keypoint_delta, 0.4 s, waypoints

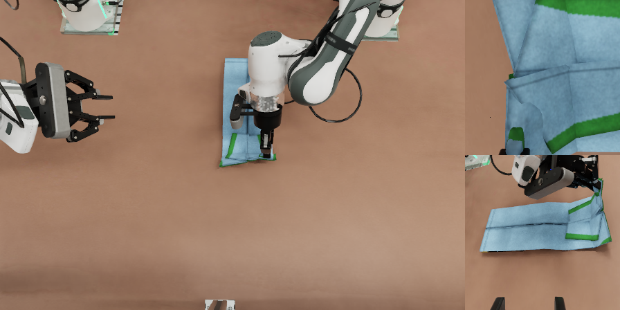R -266 650 324, 59 73 34, 9 37 -93, 39. L 102 943 322, 6 88 -47, 16 46 87, 12. Camera 1040, 0 95 32, 100 0 0

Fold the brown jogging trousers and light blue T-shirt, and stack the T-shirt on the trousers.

R501500499500502497499499505 L508449595494447418498446447
